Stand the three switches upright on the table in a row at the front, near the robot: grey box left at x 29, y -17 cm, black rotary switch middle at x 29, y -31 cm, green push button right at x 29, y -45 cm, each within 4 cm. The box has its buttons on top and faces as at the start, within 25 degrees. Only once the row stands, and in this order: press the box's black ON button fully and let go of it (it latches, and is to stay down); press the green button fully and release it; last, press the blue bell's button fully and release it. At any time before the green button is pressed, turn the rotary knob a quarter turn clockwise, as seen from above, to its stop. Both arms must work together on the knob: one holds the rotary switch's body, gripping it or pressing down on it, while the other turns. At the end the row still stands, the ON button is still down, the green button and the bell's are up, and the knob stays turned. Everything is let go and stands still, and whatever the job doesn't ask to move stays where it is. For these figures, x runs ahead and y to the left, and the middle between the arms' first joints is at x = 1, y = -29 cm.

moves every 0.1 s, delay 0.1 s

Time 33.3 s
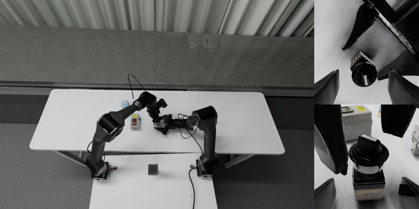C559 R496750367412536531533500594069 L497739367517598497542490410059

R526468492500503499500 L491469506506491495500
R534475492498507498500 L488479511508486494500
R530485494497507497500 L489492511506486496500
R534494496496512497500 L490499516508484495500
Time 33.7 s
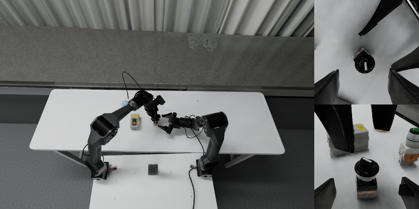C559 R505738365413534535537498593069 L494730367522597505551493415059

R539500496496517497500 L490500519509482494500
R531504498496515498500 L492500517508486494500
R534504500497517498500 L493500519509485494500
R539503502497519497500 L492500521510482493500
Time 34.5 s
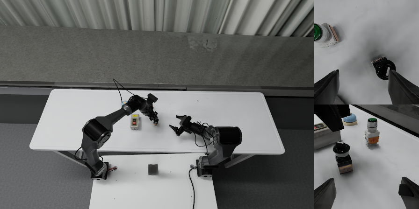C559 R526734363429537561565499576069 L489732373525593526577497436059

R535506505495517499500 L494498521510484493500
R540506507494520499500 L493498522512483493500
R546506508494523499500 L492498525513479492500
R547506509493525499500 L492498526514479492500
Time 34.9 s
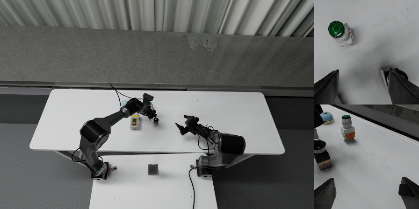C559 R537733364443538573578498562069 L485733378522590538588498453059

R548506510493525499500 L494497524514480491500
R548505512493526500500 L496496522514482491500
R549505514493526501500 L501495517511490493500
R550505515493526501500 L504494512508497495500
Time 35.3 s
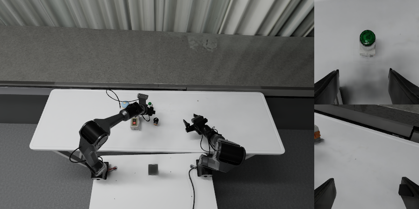C559 R551732368464540584591498540069 L481734383516584552597497476059

R536506511494519501500 L506494507506502497500
R534504513495517501500 L506495505504503498500
R533502514496517501500 L506495505504503498500
R534502515496517501500 L507495505504504499500
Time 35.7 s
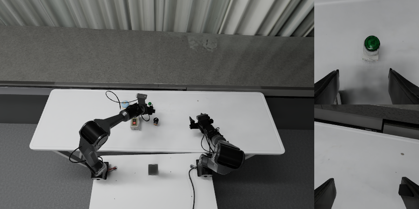C559 R561732371479542588597500523069 L481733384516583554597496478059

R526503512496513500500 L506496504504503499500
R523504510496511500500 L504498503502502499500
R521504509496509499500 L502499502
R519504509497509499500
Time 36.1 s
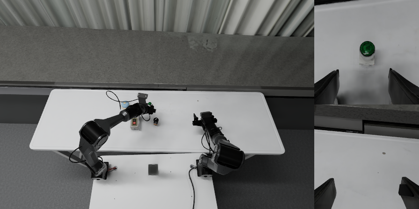C559 R567731373490543590599500511069 L482732385519581556597495475059

R518505509497508499500
R516505508496507500500
R514506507496506500500
R513507507495506500500
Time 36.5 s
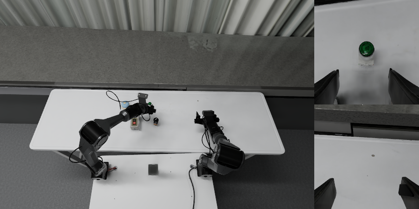C559 R571730375496543590600499505069 L483732385519581556597495474059

R513507507496506500500
R510508506496505500500
R507508505496503501500
R505508504496502501500
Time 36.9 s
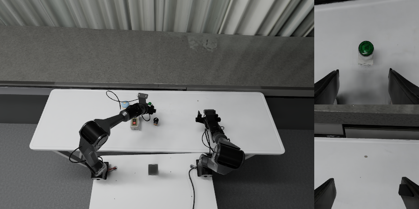C559 R574730376501543590600499500069 L483732385519581556597495474059

R504508504496501501500
R503509503496501500500
R503509503496501501500
R502507502496500500500
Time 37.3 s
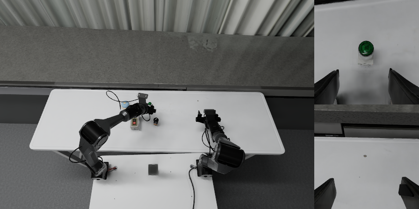C559 R574731376501544590600500499069 L483732385519581556597495474059

R502503502
hold
hold
hold
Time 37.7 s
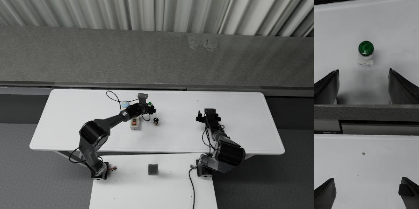C559 R574732377501546589600499499069 L483732385519581556597495474059

hold
hold
L503512509501502500500
L506522516501503501500
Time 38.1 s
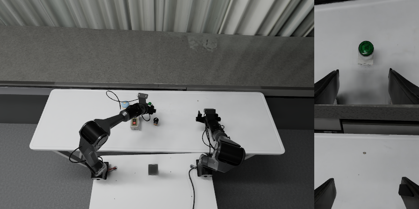C559 R574732377501547588600499499069 L483733385519581556596495474059

L508528520501503501500
L504520516
L503515515501502500500
L503512514
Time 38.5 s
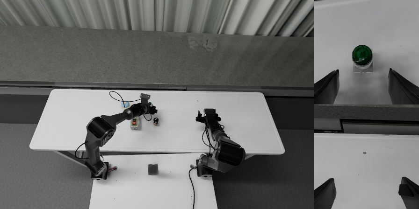C559 R574732377501547588600499499069 L485741390520581555595496471059

L503512514
L502511511501501499500
L501508510
L501505509
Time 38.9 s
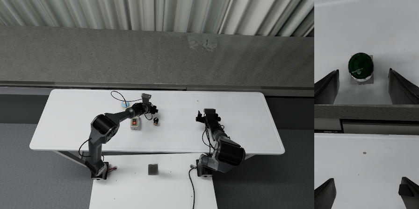C559 R574732377501547588600499499069 L487746393521581554595495469059

L501504509501501500500
L500504508
L500504508
L500502507
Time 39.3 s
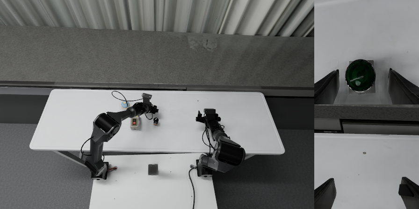C559 R574732377501547588600499499069 L487749395522581554595496468059

L499499505
L499497504
L499496503
L499496503
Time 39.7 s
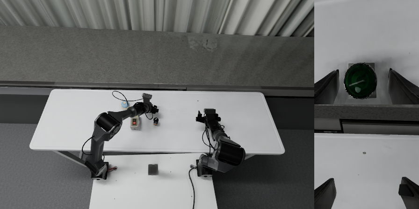C559 R574732377501547588600499499069 L488750396522581554595496468059

L498496503
L499497502
L499497501
L500497501
L500498500
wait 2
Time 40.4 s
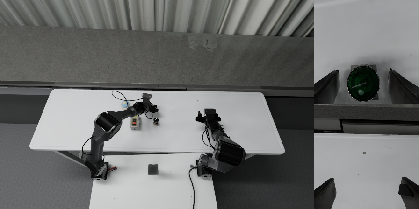C559 R574732377501547588600499499069 L487750396522581554595496468059

hold
L500499500500500499460
L500499500500500499460
L500499500500500500470
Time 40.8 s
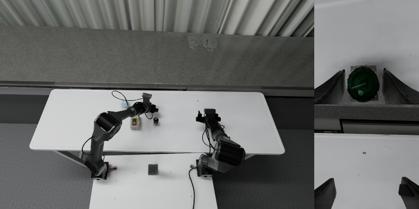C559 R574732377501547588600499499069 L487749397522581555595496468029

L499500499500500500486
L500500499500500500486
L500501499499500500486
L504485498500501500490
L507470497500503500490
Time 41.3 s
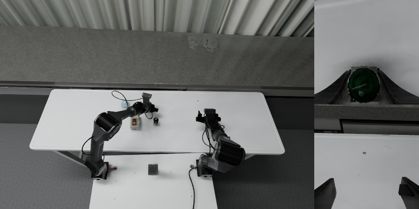C559 R574732377501547588600499499069 L487749396523581554595495468029

L521473495500508501490
L535483492500512501490
L542494489500514500490
L546501486500515501490
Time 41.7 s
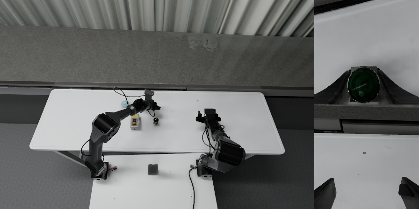C559 R574732377501547588600499499069 L495740395528580553591496458029

L546504485499516501490
L544504486499515501490
L542503482500516501490
L542503478500516500490
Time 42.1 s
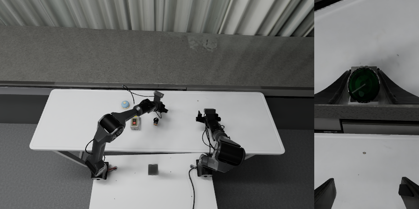C559 R574732377501547588600499499069 L509741391536581547582496443029

L538502477500515500490
L537501472500515500490
L535500468500515499490
L533500467500515499490
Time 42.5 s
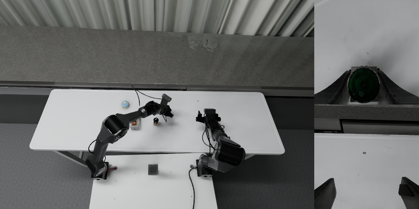C559 R574732377501547588600499499069 L519742383543581540572497430029

L532500465500515499490
L530500466500514499490
L528500470500512499490
L523500475499510499490
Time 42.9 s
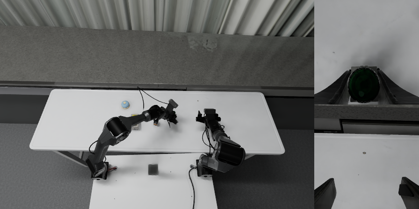C559 R574732377501547588600499499069 L528743373549581533559497420029

L518505483499507499490
L513510488499505499490
L510512492499503498490
L510510494
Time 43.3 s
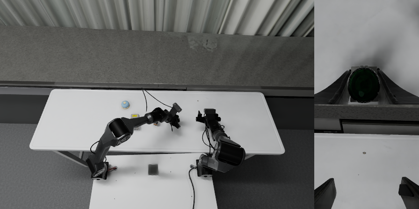C559 R574732377501547588600499499069 L531745368550582528554497416029

L509508495
L507505496
L507506496
L506507497
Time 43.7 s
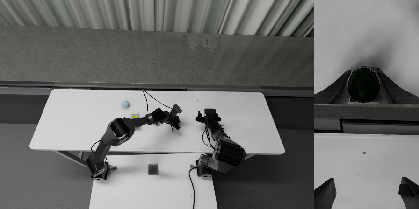C559 R574732377501547588600499499069 L532747368551581528553496415029

L506509497
L505508497
L505505497
L505502497
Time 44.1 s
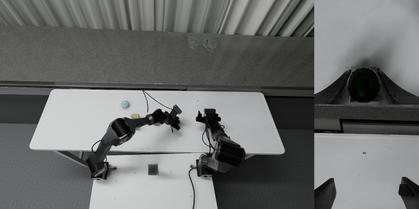C559 R574732377501547588600499499069 L532749368551581529553496415029

L505502497
L505502497
L504502497
L502502498
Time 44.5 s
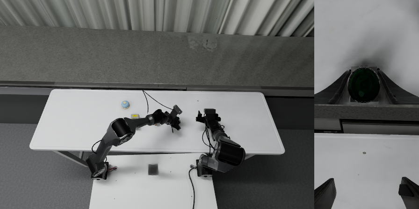C559 R574732377501547588600499499069 L533749368552580529553496416029

L501502498
L500502499
L500502499
hold
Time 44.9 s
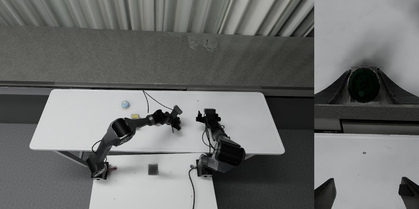C559 R574732377501547588600499499069 L533749367553580529553495416029

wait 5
L500501500500500501530
L500501499500500501530
L500500500500500501520
L499495502
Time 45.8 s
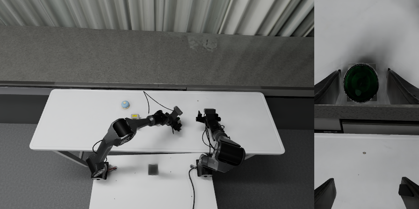C559 R574732377501547588600499499069 L533751366552581528553495416057

L499494503
L500494502
L501494501
L491481496
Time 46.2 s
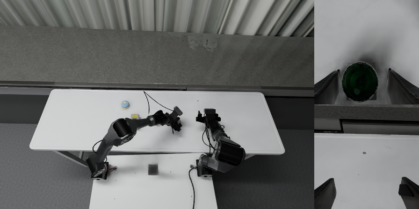C559 R574732377501547588600499499069 L533751366551581528553496415057

L482468491
L472460487501501500500
L467460487
L461470492501504504500
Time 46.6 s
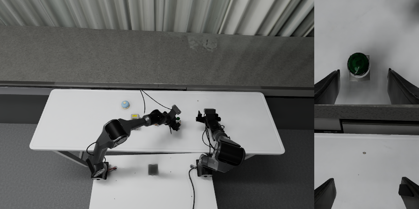C559 R574732377501547588600499499069 L527738362553580528552495415057

L458479497502507506500
L456486499503510508500
L455491500502511508500
L455494501502511507500
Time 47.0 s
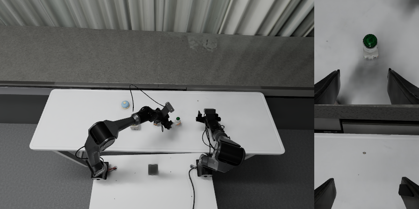C559 R574732377501547588600499499069 L514728362551582527544502410057

L455496501502511507500
L467500500500509506500
L466504500499509505500
L462507501498509505500
